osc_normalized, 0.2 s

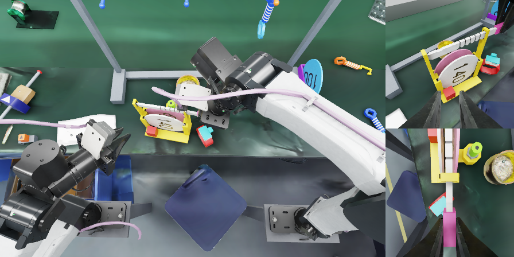R 264 -17 176, 8 31 -95, 99 -17 3, 12. L 202 191 188, 71 -56 -43, -62 -78 -1, 20. Camera 55 3 715, 30 2 -95, 2 -100 -2

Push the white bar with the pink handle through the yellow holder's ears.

[0.004, 0.019, -0.001, -0.002, 0.001, 0.000, 1.00, 0.000, 0.000, 0.000, 0.000, 0.000, 0.000, 0.56]
